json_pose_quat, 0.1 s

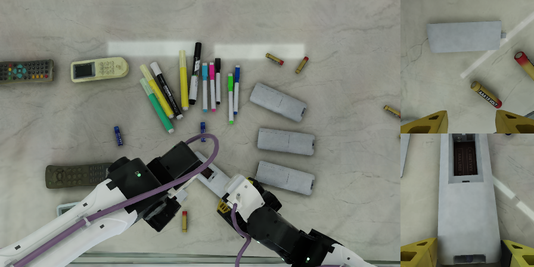R 186 -59 14, 53 53 -66, 71 -70 1, 45. L 167 96 63, -7 1 -100, -68 -73 4, 34. Camera 151 -1 847, 20 1 -98, 0 -100 -1
{"right": {"position": [0.186, -0.059, 0.014], "rotation": [0.156, -0.840, -0.355, -0.379], "gripper": 0.045}, "left": {"position": [0.167, 0.096, 0.063], "rotation": [0.008, 0.929, -0.368, -0.032], "gripper": 0.034}}

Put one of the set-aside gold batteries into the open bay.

{"right": {"rotation": [0.156, -0.840, -0.355, -0.380], "gripper": 0.035}, "left": {"position": [0.151, 0.098, 0.065], "rotation": [-0.007, 0.990, -0.110, -0.086]}}
